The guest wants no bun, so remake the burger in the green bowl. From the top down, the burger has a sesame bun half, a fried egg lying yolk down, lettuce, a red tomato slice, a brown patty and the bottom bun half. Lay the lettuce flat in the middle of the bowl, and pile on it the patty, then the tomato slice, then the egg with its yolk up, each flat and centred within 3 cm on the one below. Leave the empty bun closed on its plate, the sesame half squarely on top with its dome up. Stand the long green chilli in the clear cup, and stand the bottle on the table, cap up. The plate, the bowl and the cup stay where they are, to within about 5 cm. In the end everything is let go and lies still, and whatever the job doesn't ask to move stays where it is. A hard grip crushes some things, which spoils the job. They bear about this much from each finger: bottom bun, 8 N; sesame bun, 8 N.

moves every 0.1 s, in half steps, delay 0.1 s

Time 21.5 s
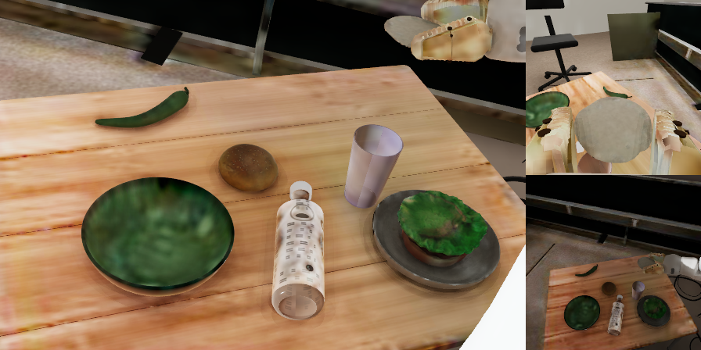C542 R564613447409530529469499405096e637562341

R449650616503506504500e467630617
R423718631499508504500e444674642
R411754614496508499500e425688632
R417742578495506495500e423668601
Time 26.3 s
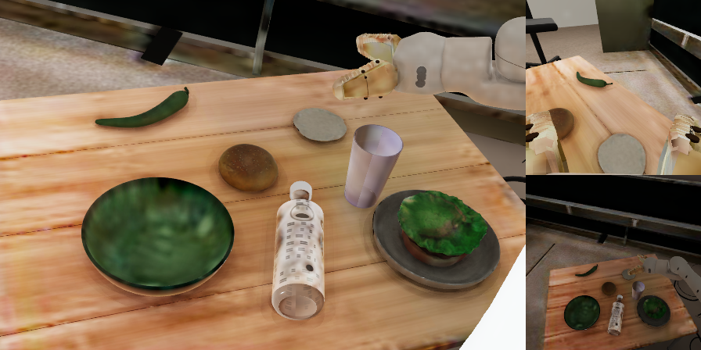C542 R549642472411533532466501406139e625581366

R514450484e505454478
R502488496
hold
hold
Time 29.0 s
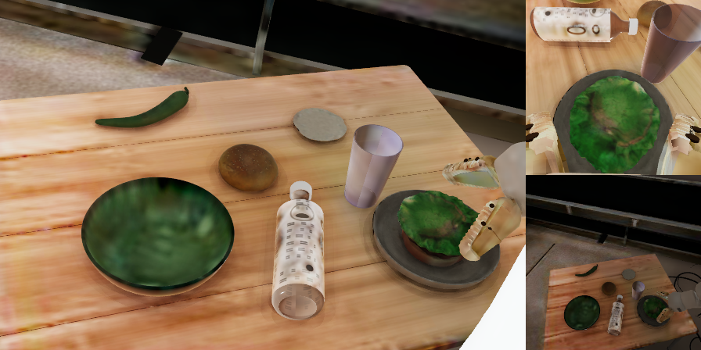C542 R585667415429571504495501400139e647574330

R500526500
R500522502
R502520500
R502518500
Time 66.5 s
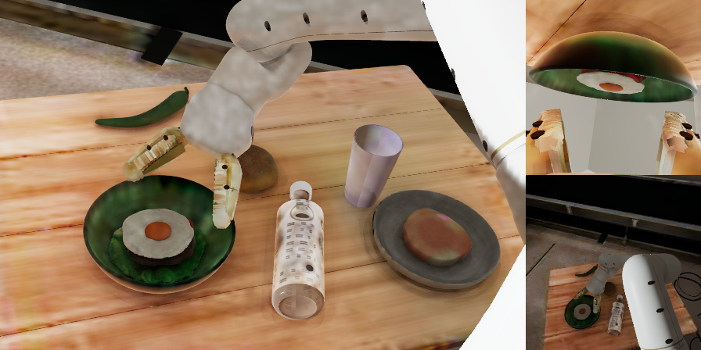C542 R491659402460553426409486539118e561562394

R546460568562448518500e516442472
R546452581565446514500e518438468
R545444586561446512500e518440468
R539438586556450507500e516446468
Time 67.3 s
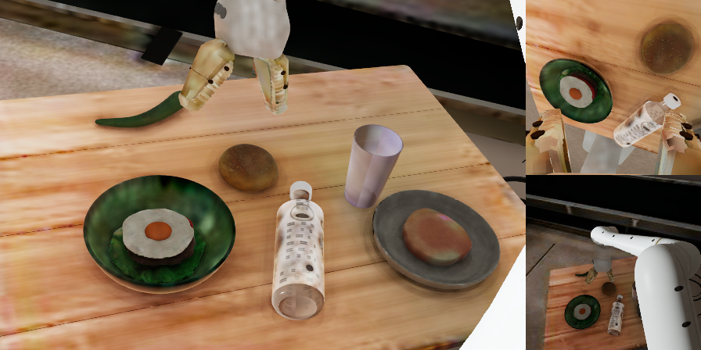C542 R508642430490594466414475455118e567543384

R501494504
R500500502
hold
hold
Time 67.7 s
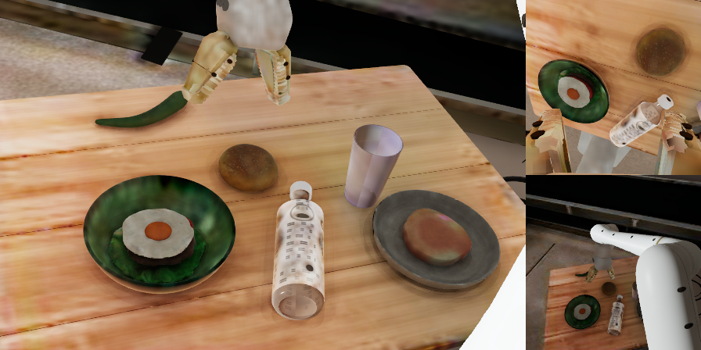C542 R509641431491594468415476453118e567542383

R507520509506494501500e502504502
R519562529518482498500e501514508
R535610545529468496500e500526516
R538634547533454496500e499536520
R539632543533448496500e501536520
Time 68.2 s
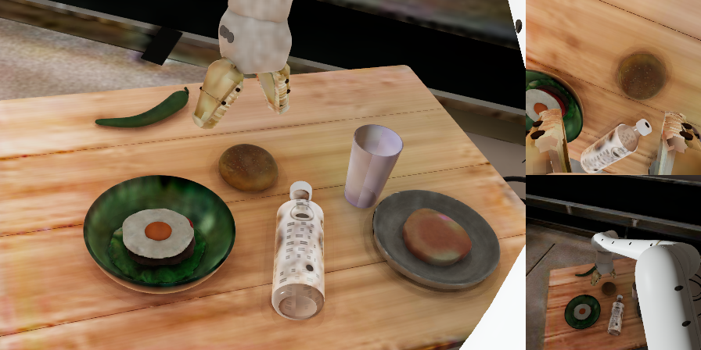C542 R513656439496599484425486435118e567545385

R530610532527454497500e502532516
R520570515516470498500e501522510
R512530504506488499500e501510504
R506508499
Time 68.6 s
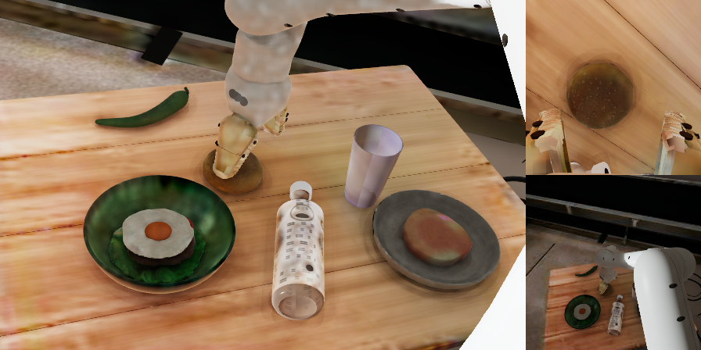C542 R517674445500600500446500416118e567550388

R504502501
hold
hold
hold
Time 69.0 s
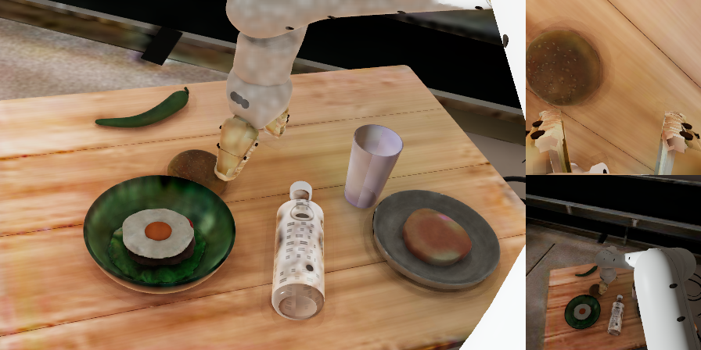C542 R518675445500600500447500415118e567550388

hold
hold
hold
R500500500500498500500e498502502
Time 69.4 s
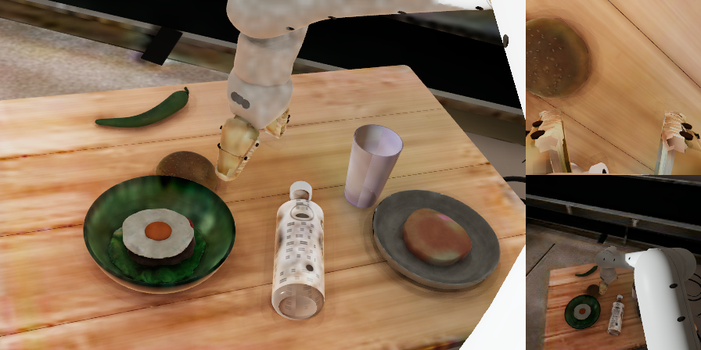C542 R518675445500600501447500415118e567550388

R496500499500492500500e498502502
R492502497500484500500e498504502
R486502496498476500500e496506503
R481500493498470500500e496508503
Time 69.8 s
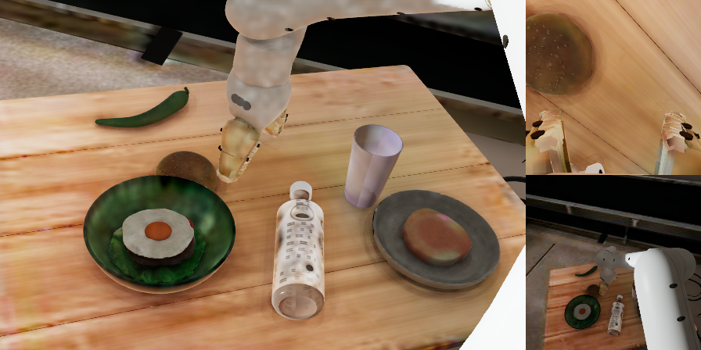C542 R517675445500600500455500411118e567551388

R475500493500464500500e496508503
R473502492500456500500e496508503
R473502492500452500500e495510505
R471502492500450500500e495510505
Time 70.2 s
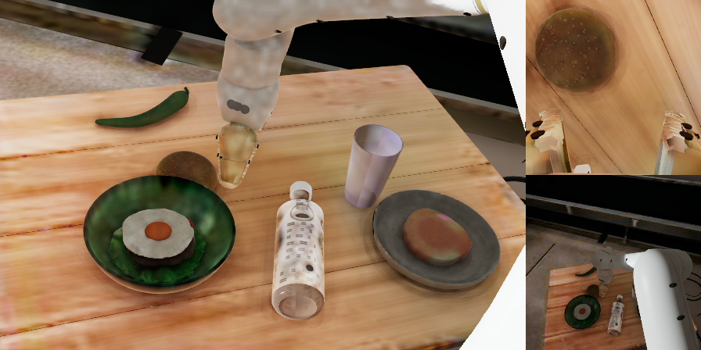C542 R513675444501600500483501401118e566553389

R469500490500448502500e493510505
R467500490500446502500e493510505
R467500490500444500500e493512505
R467500490498444500500e493514505
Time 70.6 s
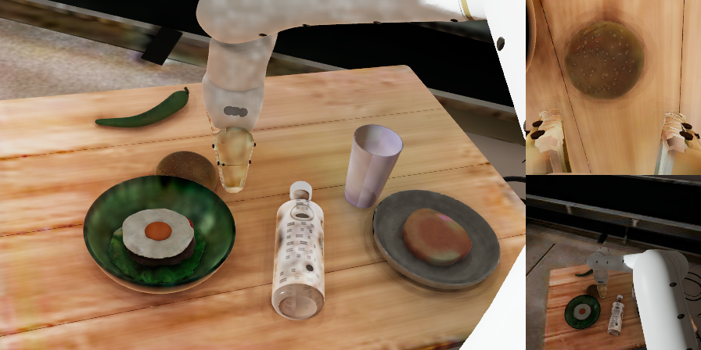C542 R508676443501600501524501403118e565554389

R467500490498444502500e493514505
R467498490500446502500e493512505
R469498488500448500500e494510503
R469498490500450500500e494512503
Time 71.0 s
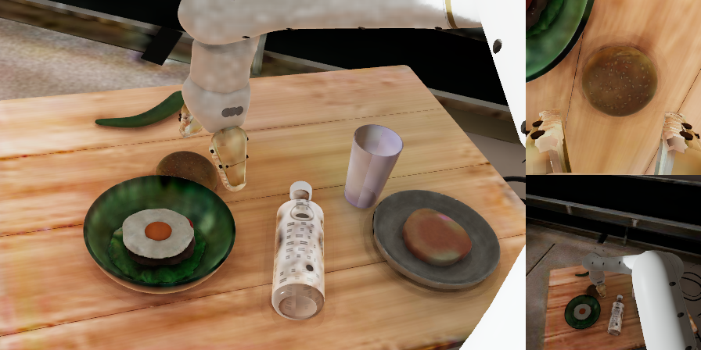C542 R502675441500600501561500421118e564557390

R471498490500454502500e494510503
R473498489498458502500e496508503
R479498491500462500500e496508503
R479498493500468500500e496508503
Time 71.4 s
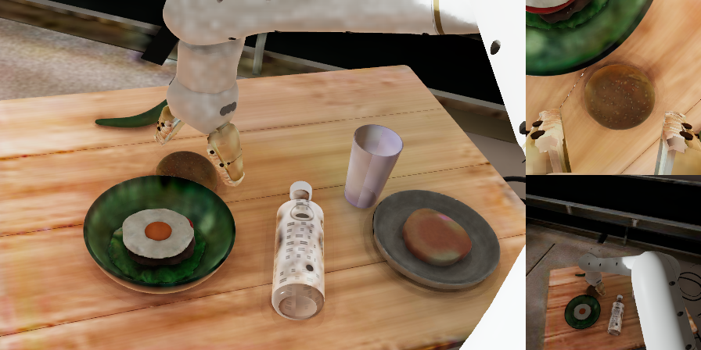C542 R497675439500600500584500446118e563559391

R483498494500474500500e496506501
R486498496500482502500e498504502
R491498495498490502500e498502500
R494498497e498500500
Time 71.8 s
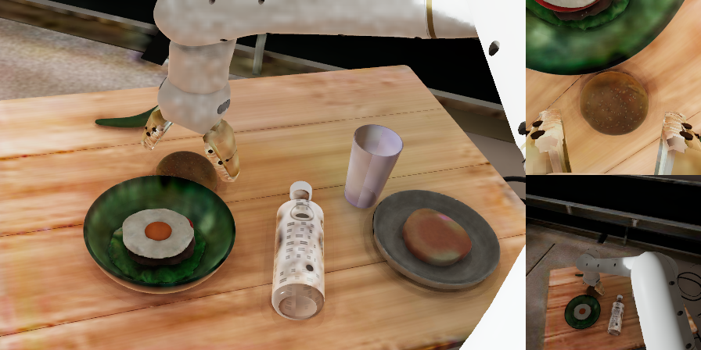C542 R495675438500600500592500461118e563560391

hold
hold
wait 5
R500510500500500500495
R500520500502500500495
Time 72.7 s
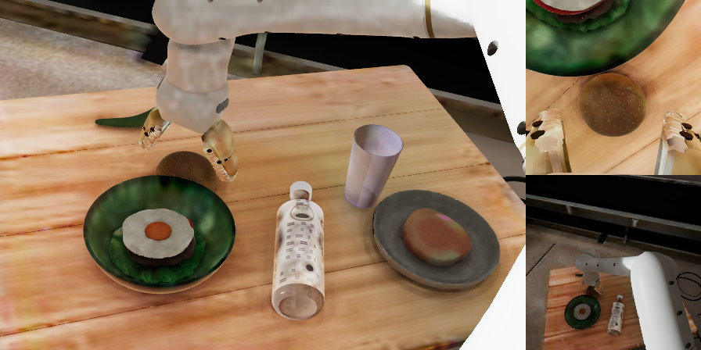C542 R494675438499600500593500462117e563560392

R500524500502500500495
R502522498
R502514498
R500512498
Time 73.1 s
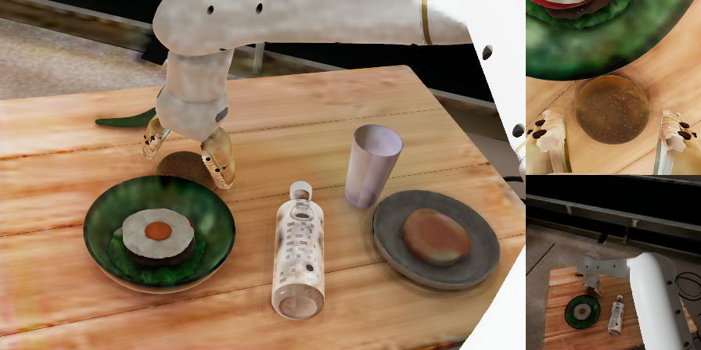C542 R494679438499600500593501462112e562562392

R500514500
R500512500
R500508500
R500504500500500500495
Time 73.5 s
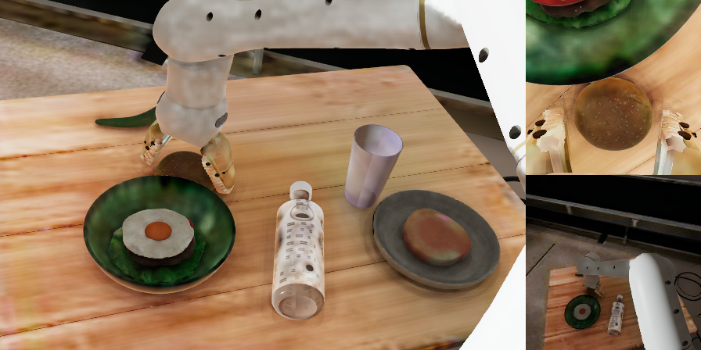C542 R494681438499600500593501462112e562563393

R500502500500500500495
R500500502500500500495
R500500502500500500495
R500500500500500500495
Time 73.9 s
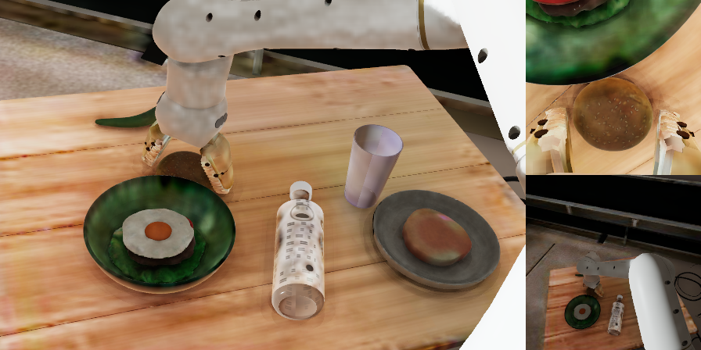C542 R494681438499600500593501462106e562563393

R500500498500500500495
R500500500500500500495
R500500500500500500495
R500500500500500500495
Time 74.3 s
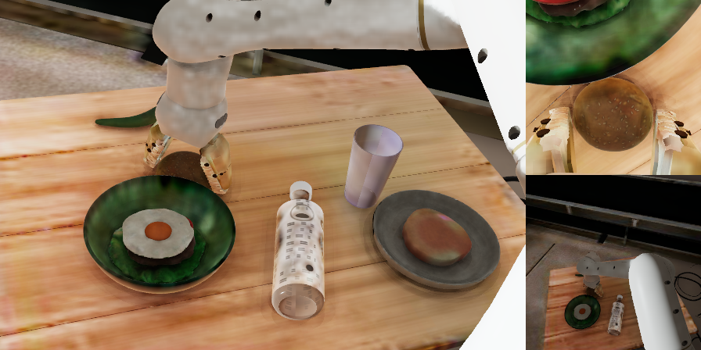C542 R494681438499600500593501462099e562563393

R500500500500500500495
R500500500500500500495
R500500500500500500495
R500500500500500500495
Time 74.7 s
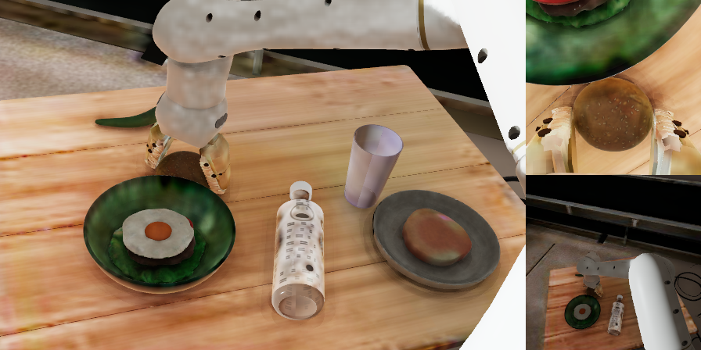C542 R494681438499600500593501462094e562563393

R500500500500500500508
hold
R499488504
R499478506
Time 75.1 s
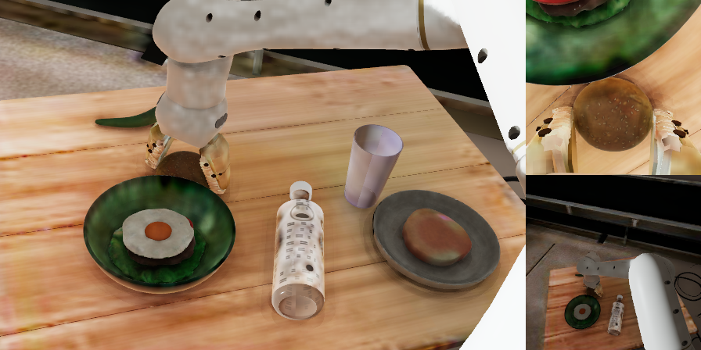C542 R495681438500600500593500462093e562563393

R497468510
R496466512
R497476510
R498490504
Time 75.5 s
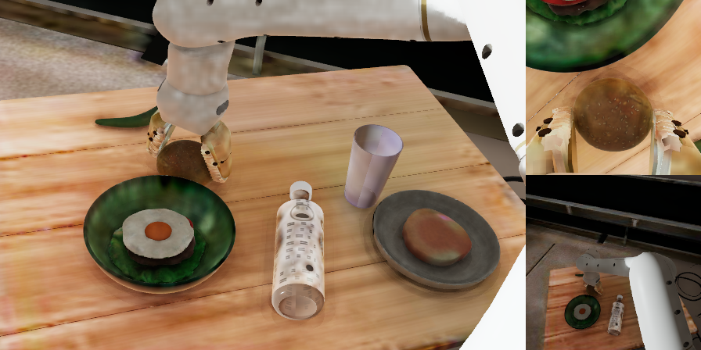C542 R494676439500600500593500462093e562561392

R498496500
R498496500
hold
hold
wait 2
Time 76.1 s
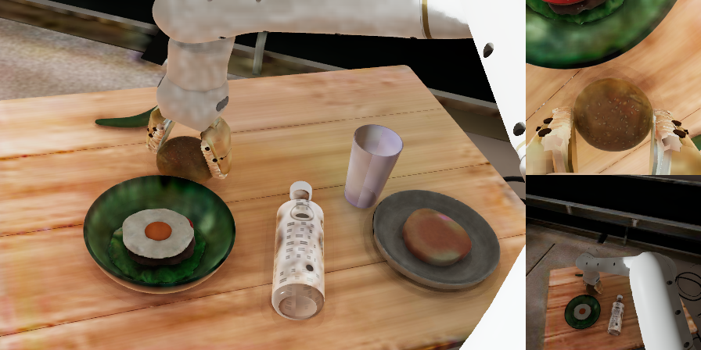C542 R494675440500600500593501462093e563560392

hold
R510490501500506500500e508494497
R538464503500520500500e534476484
R578430506500538502500e569454466
R614398507499552504500e598434446
R641376498502564502500e617420424
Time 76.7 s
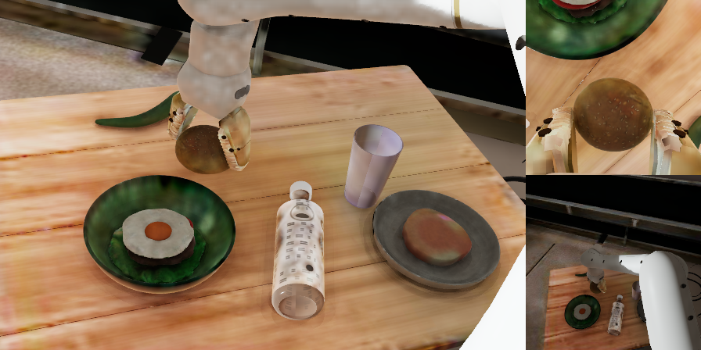C542 R504666439499600499584500445093e571554387

R659366486502570500500e623414403
R663364470502572500500e619414386
R661370456502572500500e607416377
R646382446502566498500e589424374
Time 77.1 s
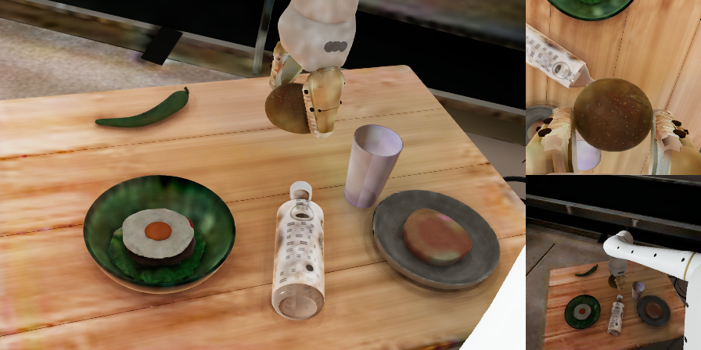C542 R534640434498600499546500411093e593538368

R626402446502556496500e569438386
R593428453502542498500e548454407
R556456469502526500500e528472441
R524480487500510500500e511488475
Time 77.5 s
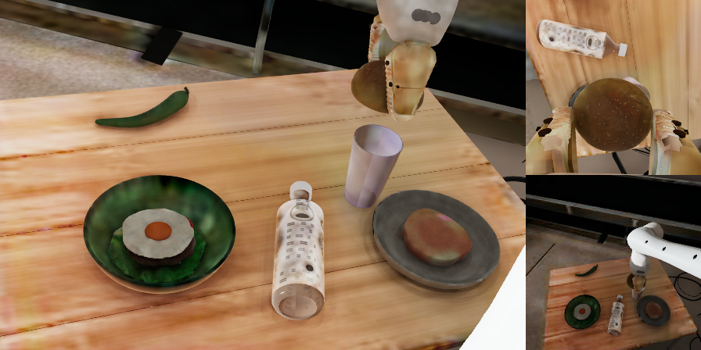C542 R556623424499600500511500401093e606527349

R506496497
hold
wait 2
R516522504500508498500e508508503
R552578505500524498500e529532510
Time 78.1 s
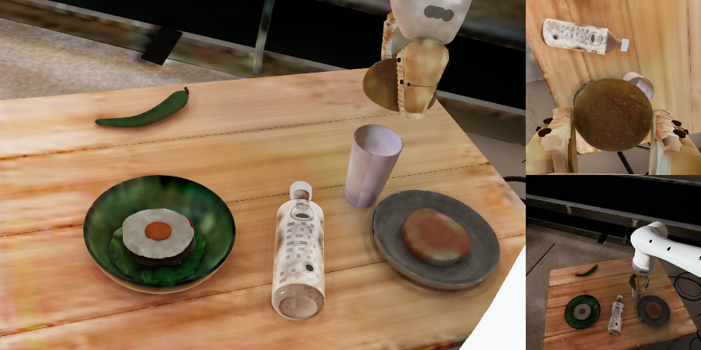C542 R558622423500600500508500400093e608527346

R593644496500540498500e557564513
R618688477498550498500e577588512
R611694456496552501500e582596504
R586668444496542503500e573588497
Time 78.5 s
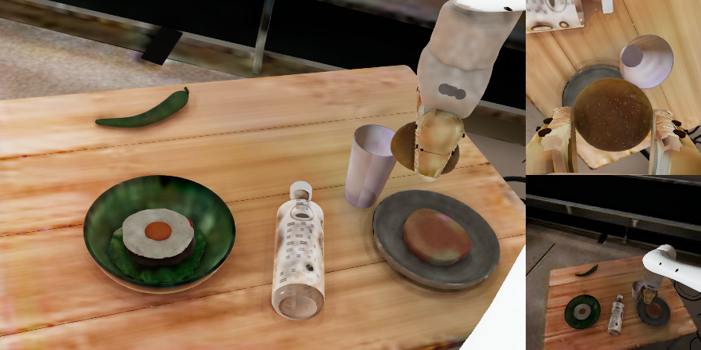C542 R576650422502600502478503403093e617538348

R552610454496526503500e549560494
R519548476498510504500e523528497
R503512494
hold
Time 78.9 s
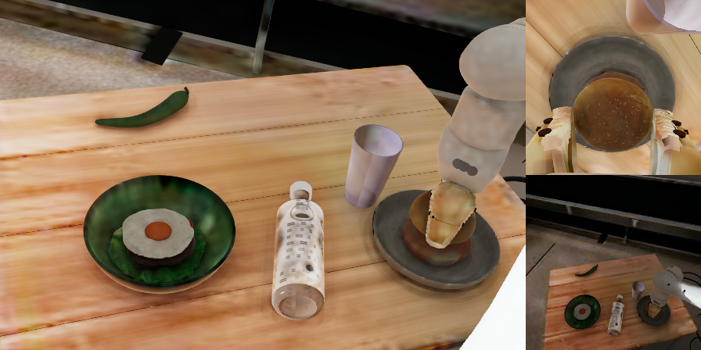C542 R586669415500600500463500407093e626549348

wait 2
R500514500
R498524500
R498528498
R500520498
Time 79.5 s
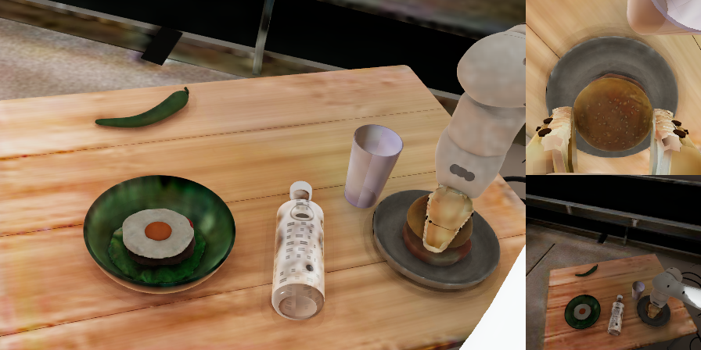C542 R585672416500600501463501407093e626550349

R502516498
R502518498
R500512498500502500514
R500506498498502500514
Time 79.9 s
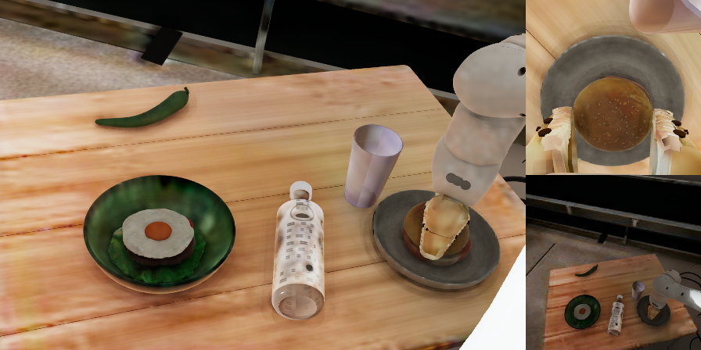C542 R585675415500600501463500407096e627552350

R502502500498500498508
hold
hold
hold
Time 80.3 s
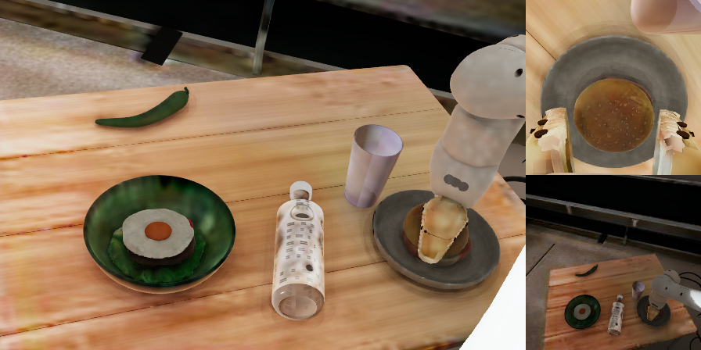C542 R585675415500600500463500407107e626552350

R502488500
R502476500
R500468502
R498466502
R498476502
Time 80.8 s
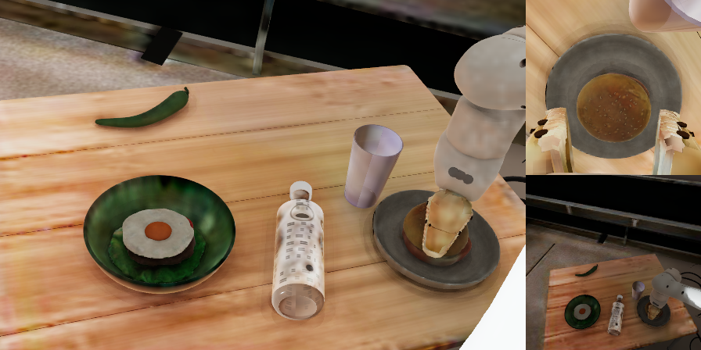C542 R585671415501600500462500407107e626550349

R500478502
R498476502
R498482504
R498490502
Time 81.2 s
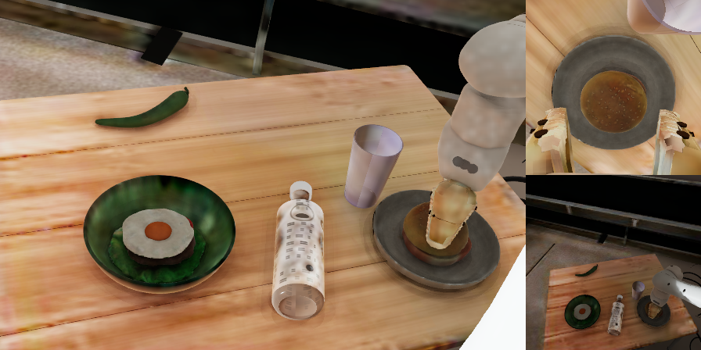C542 R585667415501600500462500407107e626548348

R498496500
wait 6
R467460518500496500500e477476509
R399382548500488502500e430436527
R374358558504486502500e416426530
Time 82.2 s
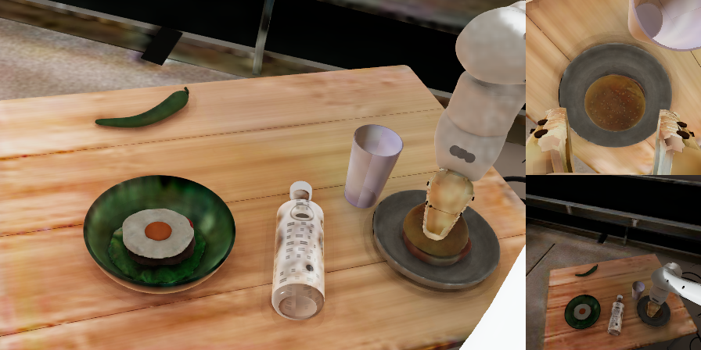C542 R580660417500600498464498407107e623545348

R424418539506490501500e450458516
R484480512
R504502501
hold
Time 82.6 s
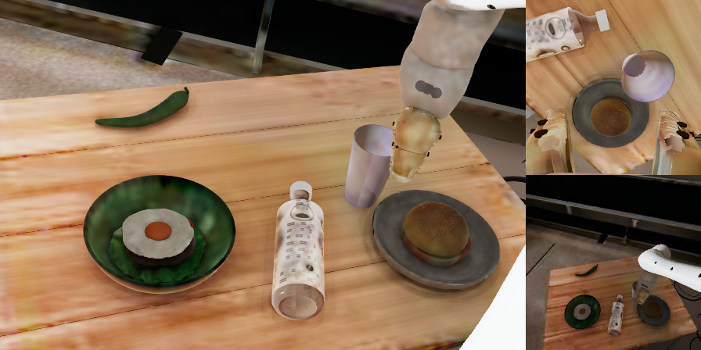C542 R567646423499600500469500405107e614537351

hold
R493502509e495504511
R467506534500496502500e481516536
R431514566499490504500e459534569
R392524591499484506500e433550600
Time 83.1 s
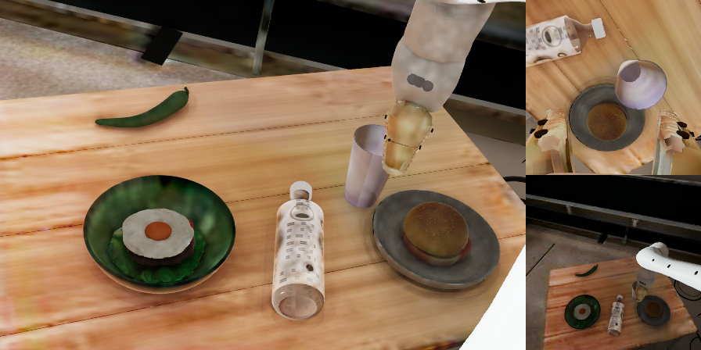C542 R563647428498600500471500404107e610539356

R360536605497482506500e404564619
R333546610498478504500e377576627
R309558603498476502500e351584624
R295566591498476500500e330590613
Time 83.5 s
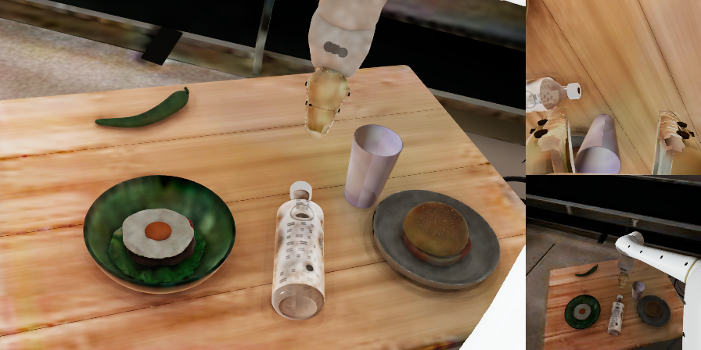C542 R535652450495600500483499401107e591551378

R289572574498474498500e317594593
R292574552501474496500e313594571
R304572531501476496500e321590548
R325564514501478494500e335582527
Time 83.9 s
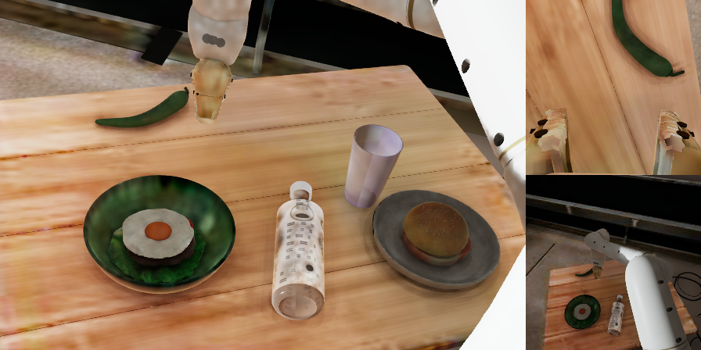C542 R495664465496600499500499400107e557569395

R352556503501482494500e359570512
R388544496502486496500e393554502
R434528496502492496500e438534498
R474514497e474516499
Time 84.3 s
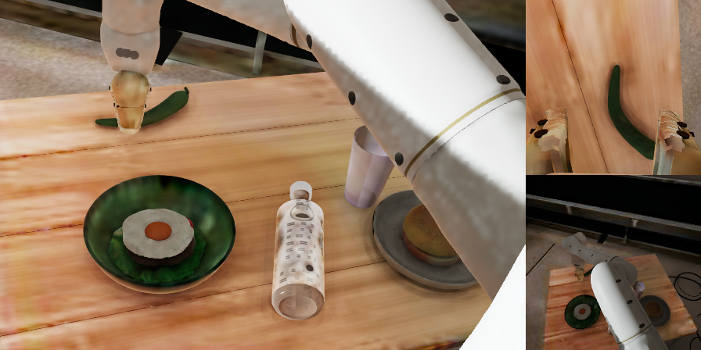C542 R469673466499600500511500401107e532581398

R496506499
R502504500
R502502502
R504502502
R502504500
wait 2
